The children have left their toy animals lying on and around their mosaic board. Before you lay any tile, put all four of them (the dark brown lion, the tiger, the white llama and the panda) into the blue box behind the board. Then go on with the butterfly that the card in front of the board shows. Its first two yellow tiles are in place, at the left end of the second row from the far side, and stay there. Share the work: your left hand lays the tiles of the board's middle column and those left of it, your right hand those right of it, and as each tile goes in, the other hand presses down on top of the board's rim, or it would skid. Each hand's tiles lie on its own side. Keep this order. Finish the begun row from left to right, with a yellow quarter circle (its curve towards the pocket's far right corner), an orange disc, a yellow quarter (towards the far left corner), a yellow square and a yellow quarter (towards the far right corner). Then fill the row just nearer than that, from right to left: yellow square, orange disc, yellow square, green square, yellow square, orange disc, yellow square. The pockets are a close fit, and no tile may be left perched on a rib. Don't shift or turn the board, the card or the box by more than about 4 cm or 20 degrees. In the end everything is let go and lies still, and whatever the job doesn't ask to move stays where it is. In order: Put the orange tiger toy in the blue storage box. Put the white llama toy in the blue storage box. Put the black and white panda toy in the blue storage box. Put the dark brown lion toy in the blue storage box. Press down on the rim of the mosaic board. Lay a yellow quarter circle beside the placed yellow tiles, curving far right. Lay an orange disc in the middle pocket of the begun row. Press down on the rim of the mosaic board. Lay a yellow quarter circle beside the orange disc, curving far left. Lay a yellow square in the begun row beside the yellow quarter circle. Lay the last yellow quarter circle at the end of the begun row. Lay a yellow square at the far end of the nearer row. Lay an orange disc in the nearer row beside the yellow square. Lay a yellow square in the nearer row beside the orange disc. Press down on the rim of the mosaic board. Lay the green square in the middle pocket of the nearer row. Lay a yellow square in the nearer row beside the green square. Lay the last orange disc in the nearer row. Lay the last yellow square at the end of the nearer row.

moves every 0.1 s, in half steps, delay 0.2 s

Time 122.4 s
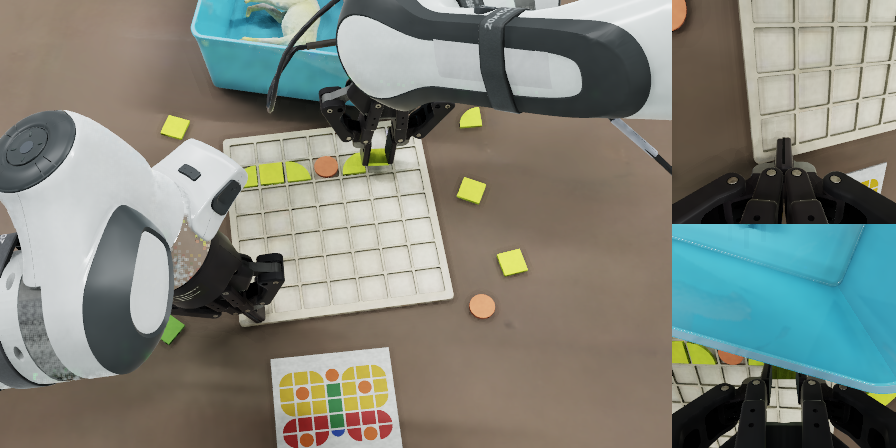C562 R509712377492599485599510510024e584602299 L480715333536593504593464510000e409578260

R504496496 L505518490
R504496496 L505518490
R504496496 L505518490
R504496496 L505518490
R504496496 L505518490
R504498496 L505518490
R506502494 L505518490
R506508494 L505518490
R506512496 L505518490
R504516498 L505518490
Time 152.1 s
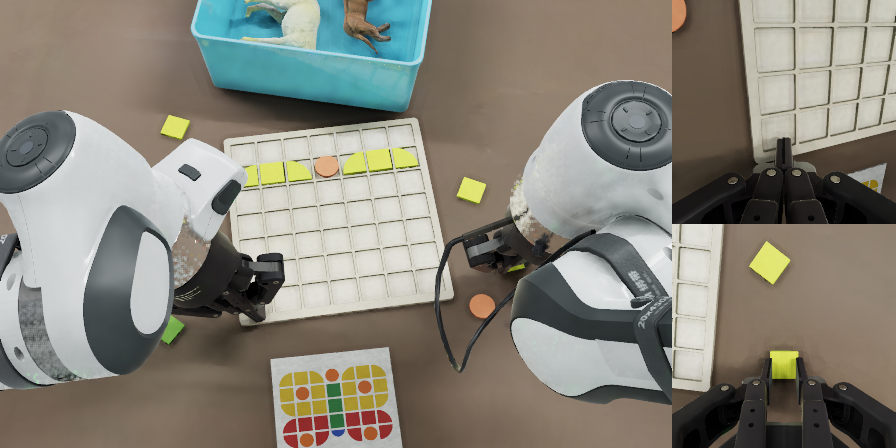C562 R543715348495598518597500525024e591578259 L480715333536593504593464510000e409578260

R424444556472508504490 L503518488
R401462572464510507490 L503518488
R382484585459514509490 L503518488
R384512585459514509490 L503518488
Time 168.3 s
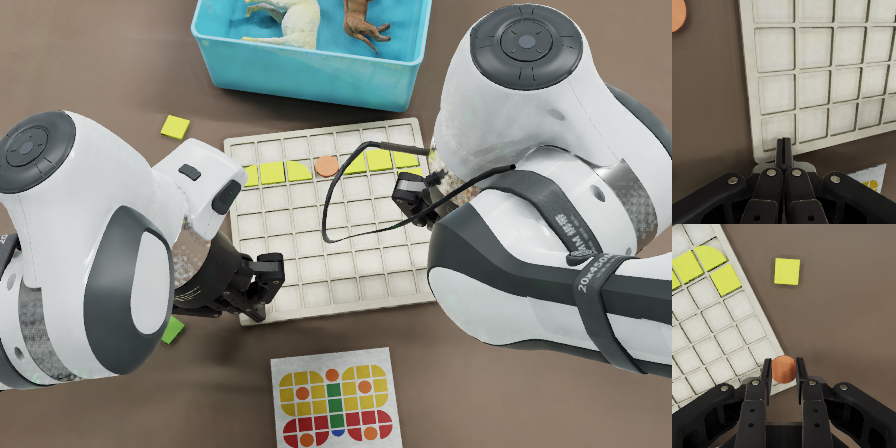C562 R525703353498600507593505463024e588581265 L480715333536593505593464510000e409578260

R417538589463540513490 L503518488
R434536557471528508490 L503518488
R446526532478520506490 L503518488
R461516511484512503490 L503518488
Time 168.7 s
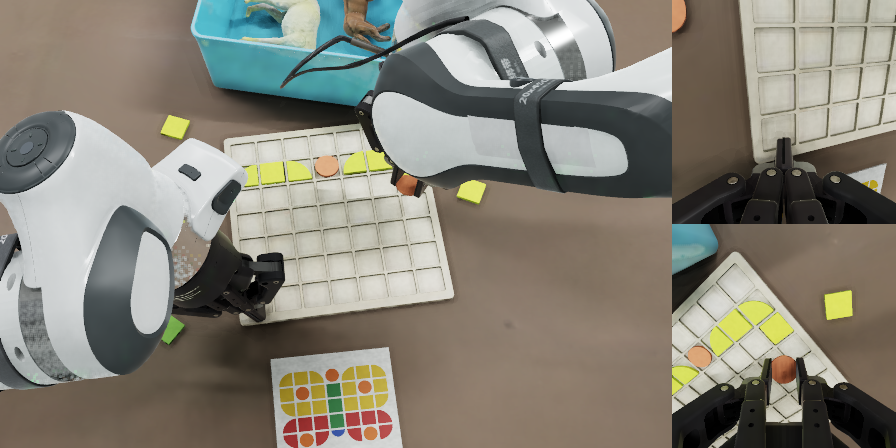C562 R517708367493600494583503445024e585589284 L480715333536593505593464510000e409578260

R469508494490506503490 L503518488
R479500486492502503490 L503518488
R483496483494502502490 L503518488
R485492485494502502490 L503518488
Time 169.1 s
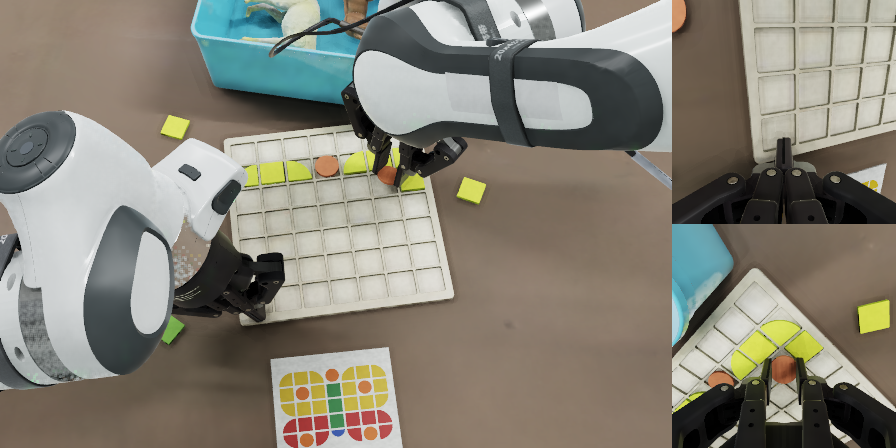C562 R513712372490599489580501440024e584596292 L480715333536593505593464510000e409578260

R485492485 L503518488
R485492485 L503518488
R485492485 L503518488
R489492487 L503518488
R493492490 L503518488
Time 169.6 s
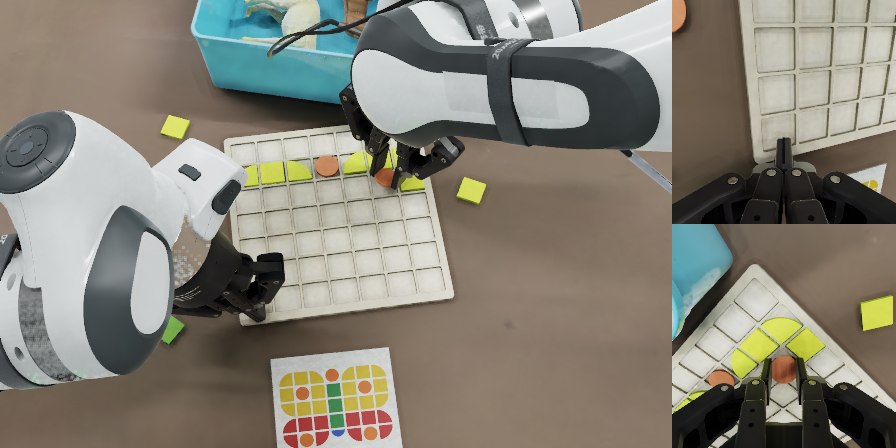C562 R512713371489599488579501439024e583596292 L480715333536593505593464510000e409578260

R500494496 L503518488
R504496498 L503518488
R506496500 L503518488
R504498500 L503518488
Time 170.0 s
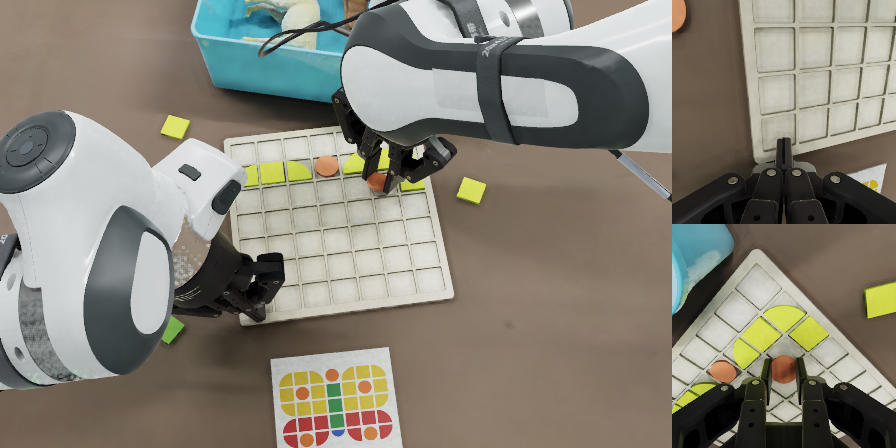C562 R510712370489598486579500439024e582596292 L480715333536593505593464510000e409578260

R502496498 L503518488
R502496498 L503518488
R502496498 L503518488
R502496498 L503518488
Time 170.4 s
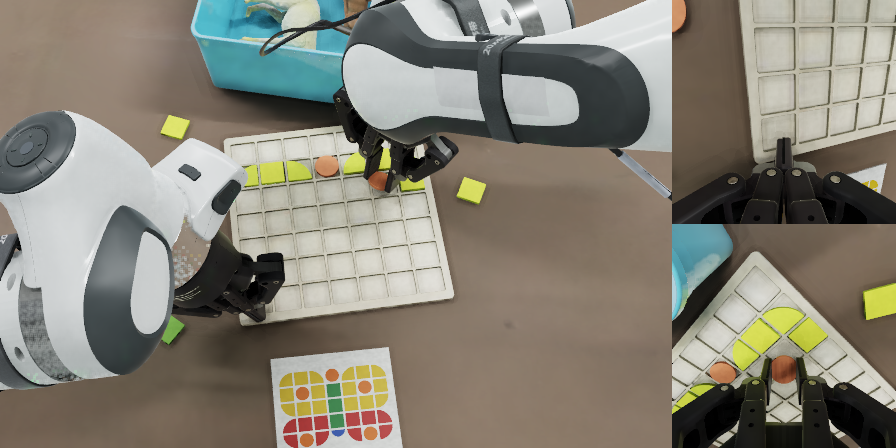C562 R511712370489598486579500439024e582596292 L480715333536593505593464510000e409578260

R502498498 L503518488
L503518488
L503518488
L503518488
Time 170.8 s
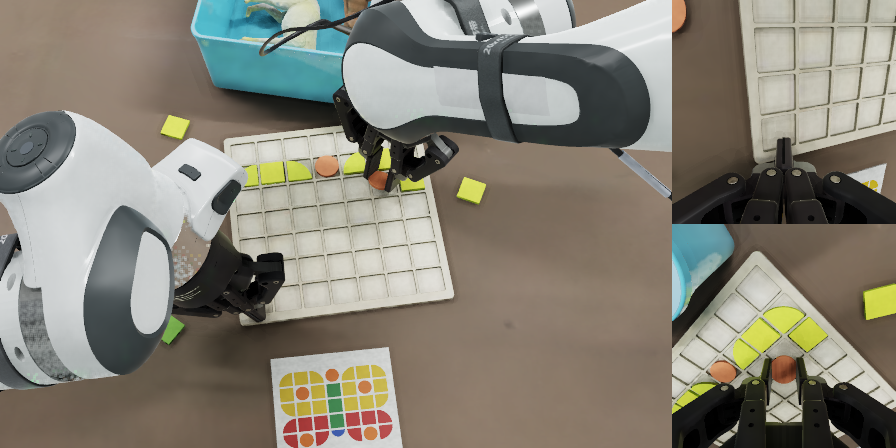C562 R511712370489598486579500439024e582596292 L480715333536593505593464510000e409578260

L503518488
L503518488
R502504498 L503518488
R502508498 L503518488
R502514498 L503518488
R502518500 L503518488
R502520500 L503518488
R502522502 L503518488
R500522504 L503518488
